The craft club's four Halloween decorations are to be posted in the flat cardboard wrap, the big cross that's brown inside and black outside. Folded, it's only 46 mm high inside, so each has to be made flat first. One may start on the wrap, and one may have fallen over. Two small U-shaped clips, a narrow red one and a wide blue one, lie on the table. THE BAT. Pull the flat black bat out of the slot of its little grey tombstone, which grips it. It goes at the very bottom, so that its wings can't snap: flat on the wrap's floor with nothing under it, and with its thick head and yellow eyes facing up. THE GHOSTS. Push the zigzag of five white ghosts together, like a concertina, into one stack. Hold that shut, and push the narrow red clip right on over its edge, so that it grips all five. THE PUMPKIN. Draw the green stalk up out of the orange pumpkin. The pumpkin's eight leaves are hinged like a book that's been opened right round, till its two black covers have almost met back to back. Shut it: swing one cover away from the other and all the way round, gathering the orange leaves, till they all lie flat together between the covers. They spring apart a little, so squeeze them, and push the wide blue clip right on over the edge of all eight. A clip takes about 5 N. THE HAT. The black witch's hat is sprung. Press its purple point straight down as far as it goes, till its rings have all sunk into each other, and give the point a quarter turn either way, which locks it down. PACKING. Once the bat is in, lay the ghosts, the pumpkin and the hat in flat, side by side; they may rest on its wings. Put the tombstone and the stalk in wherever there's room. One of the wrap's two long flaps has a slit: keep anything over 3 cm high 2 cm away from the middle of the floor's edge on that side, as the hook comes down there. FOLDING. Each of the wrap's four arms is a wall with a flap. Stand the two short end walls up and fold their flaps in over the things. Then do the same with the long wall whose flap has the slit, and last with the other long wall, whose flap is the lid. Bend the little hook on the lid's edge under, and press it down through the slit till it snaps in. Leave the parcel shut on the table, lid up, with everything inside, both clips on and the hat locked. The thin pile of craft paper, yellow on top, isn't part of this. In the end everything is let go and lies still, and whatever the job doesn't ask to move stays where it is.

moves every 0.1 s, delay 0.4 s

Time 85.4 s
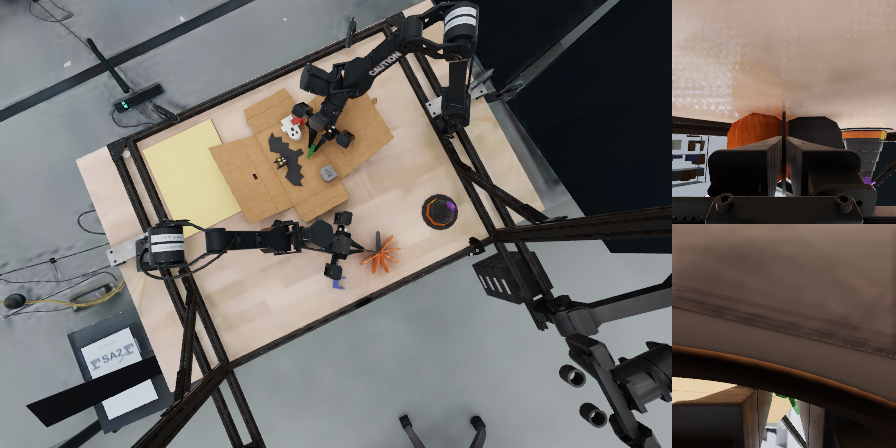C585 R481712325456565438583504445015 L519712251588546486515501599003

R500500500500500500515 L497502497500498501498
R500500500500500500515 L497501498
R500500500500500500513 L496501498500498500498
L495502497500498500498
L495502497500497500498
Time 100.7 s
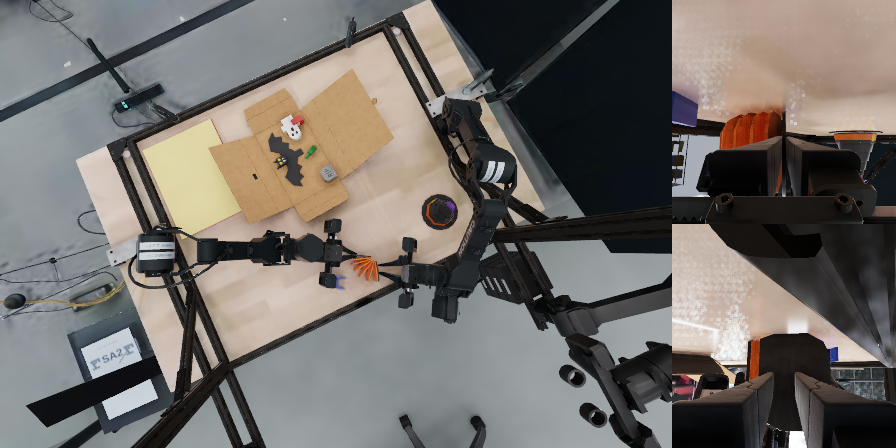C585 R530710238413548508492501400018 L514712248588547494507501600003

R500500503
R498499501
R497500501
R491500502
R487501501
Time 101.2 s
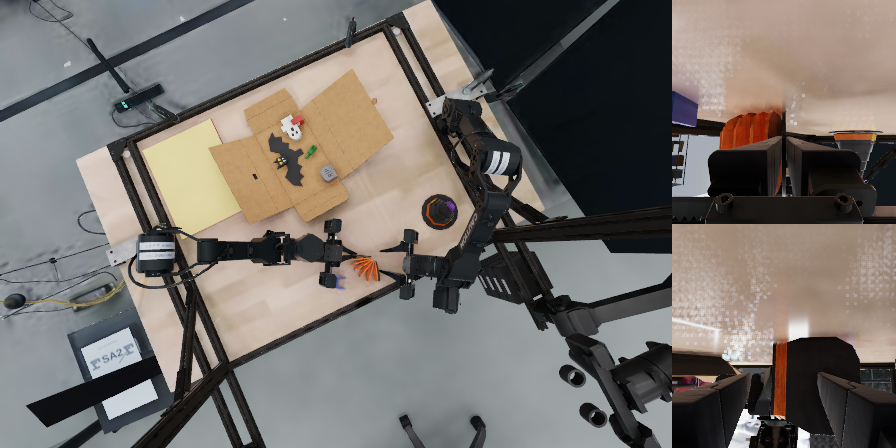C585 R531710243413548508492501400051 L514712248588547494507501600003

R487500501
R487501501
R487501502
R487500502
R489500502
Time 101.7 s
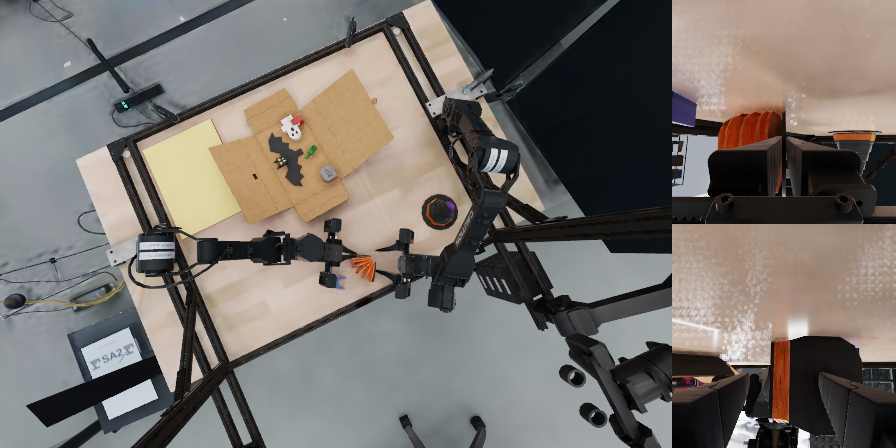C585 R527710243413548508492501400051 L514712248588547494506501600003

R489500502
R489501501
R491500501
R495500500500500500486
R499500500500500500486
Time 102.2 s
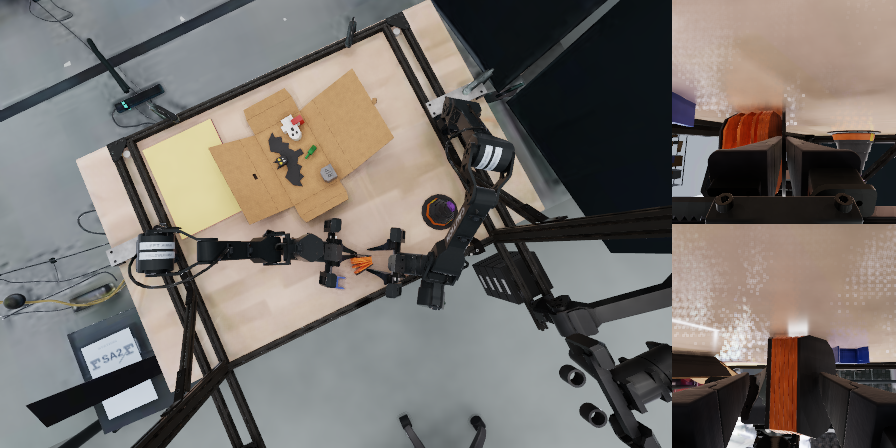C585 R522710244413548508492501400051 L514712248588547494506501600003

R500500500500500500490
hold
hold
hold
hold
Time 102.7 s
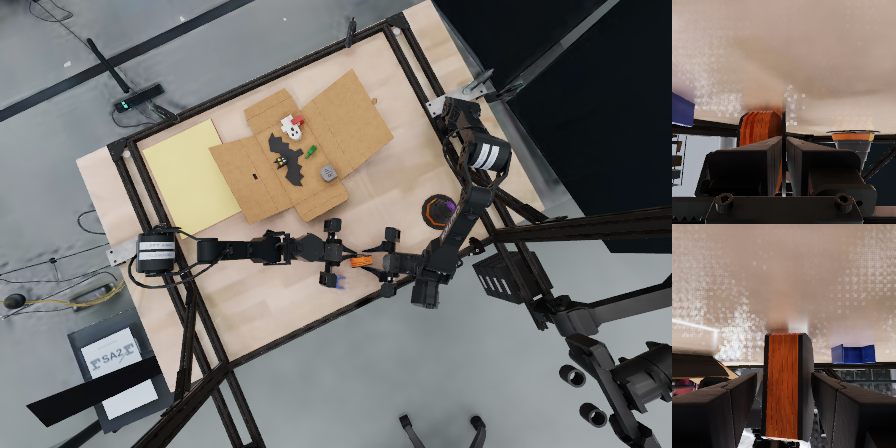C585 R519710244413548508492501400039 L514712248588547494506501600003

hold
hold
L500501500500500500514
L500501500500500500507
hold
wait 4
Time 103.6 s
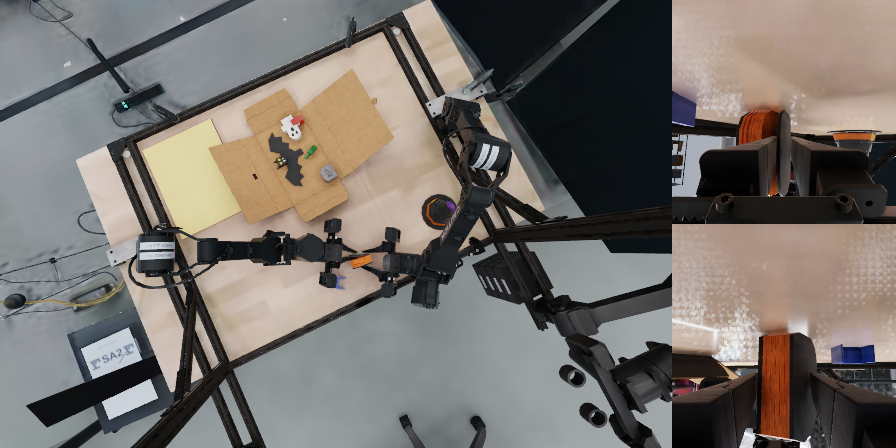C585 R519710244413548508492501400038 L514712248588547494506501600009

L497500500
L494501500
L493500501
L494499501
L495499501
L495500500
L496501501
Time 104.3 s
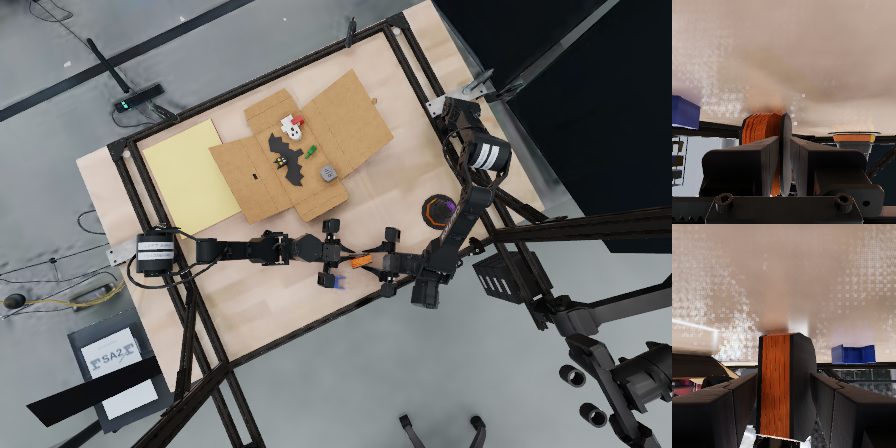C585 R519710244413548508492501400037 L512712248588547494506501600009

R500500500500500500463 L496500501
R500500500500500500463 L496499501
R500500500500500500473 L496500501
R500500501500500500474 L496500499
R500500500500500500474 L495500499
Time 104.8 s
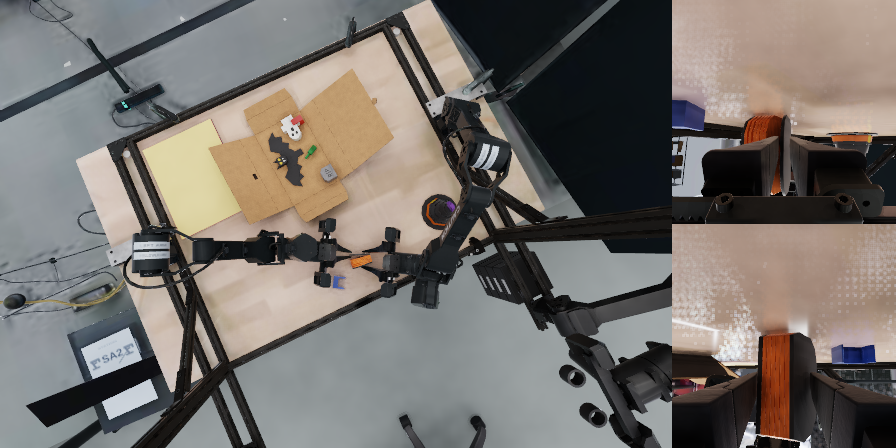C585 R519710244413548508492501400028 L510712249588547494506501600008

R500500500500500500474 L495500498
L495500499
R500500500500500500476 L495499500
R500500500500500500476 L496500500
R500500500500500500476
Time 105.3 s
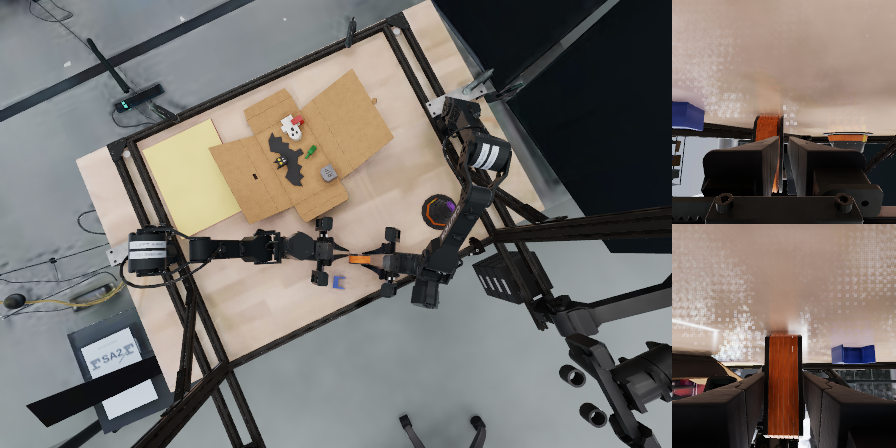C585 R519710244413548508492501400026 L508712249588547494506502600008

hold
hold
hold
hold
hold
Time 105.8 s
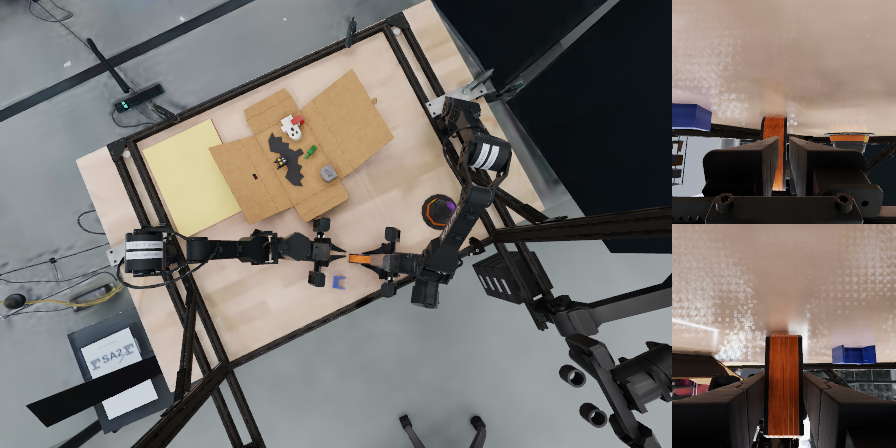C585 R519710244413548508492501400025 L506712248588547494506502600008

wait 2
L500486497500500502500
L499472494500500504500
L497463488500500509500
L495462484500501513500
L496477489500501509540
L499492497500500503540
L500500501500499500535
L500501500499500500516
L500501500500500500506
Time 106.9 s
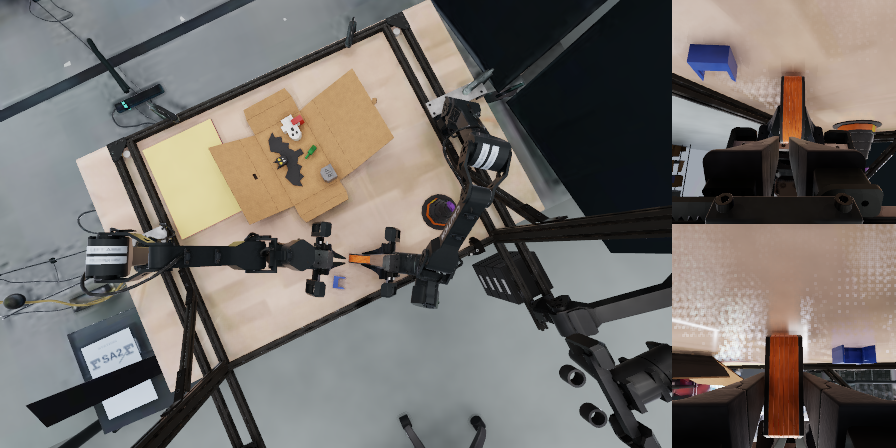C585 R519710244413548508492501400025 L505697243581559493508502600020

hold
hold
hold
hold
hold
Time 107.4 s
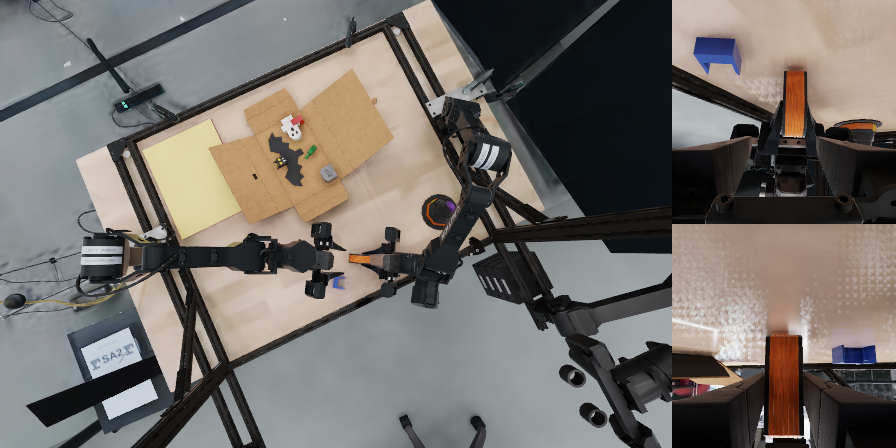C585 R519710244413548508492501400025 L505697243581559493507502600055

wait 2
L499509490500500504500
L495527468500501512500
L490540451502502518500
L488533457503502516500
L494515481502500508500
L500502497
L501499500
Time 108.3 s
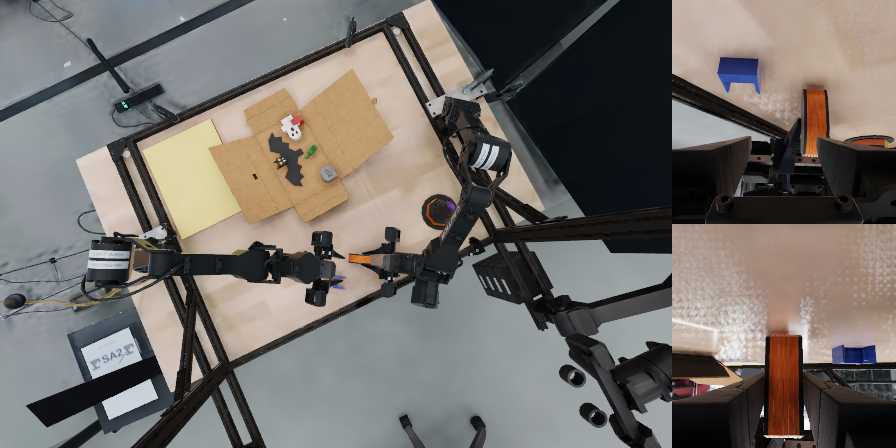C585 R519710244413548508492501400025 L503706232572569492509502600055

hold
hold
hold
hold
hold
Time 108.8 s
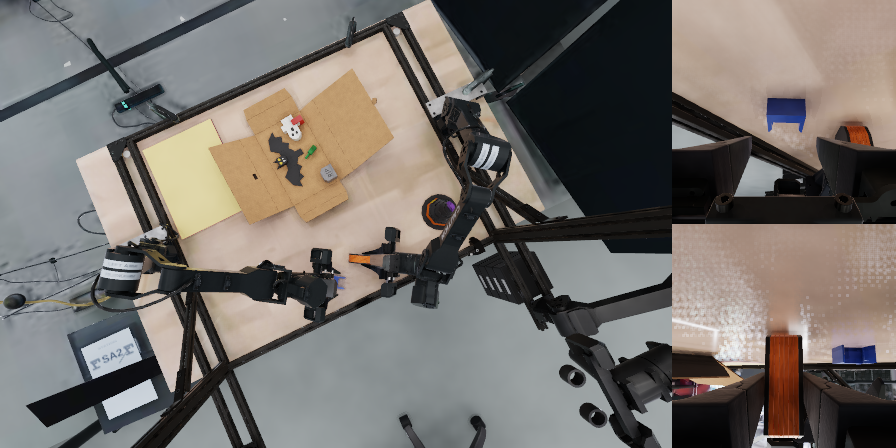C585 R519710244413548508492501400025 L501710227566574494509501600055

L500503500
L501505501
L500507501
L500506501
L501506500
L501505500
L500505501
L500503500
L500503500
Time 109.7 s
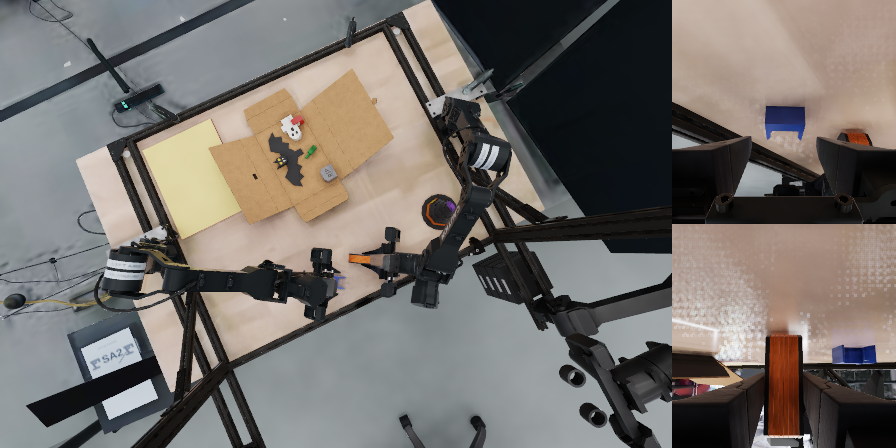C585 R519710244413548508492501400025 L501712228566574494508501600055

L500504500
L500506500
L500506500
L500505500
L500504500
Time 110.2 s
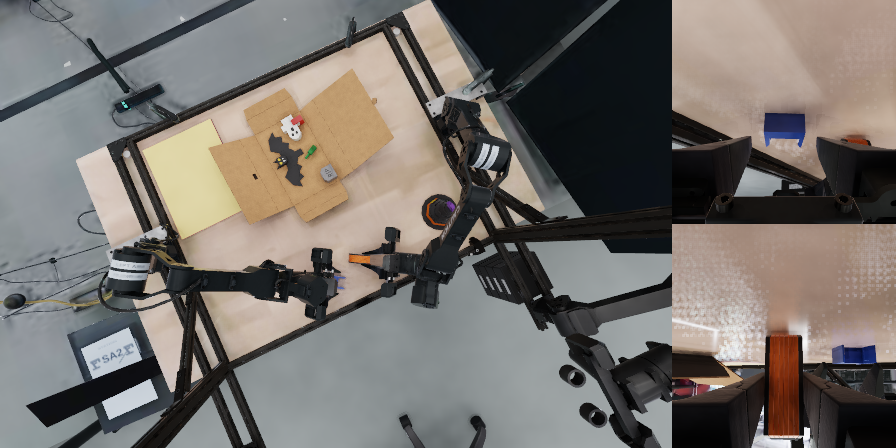C585 R519710244413548508492501400025 L501714228567574494508501600055

L500505500
L500504500
L500502500500501500490
L500501500500501500490
L500501500500500500493
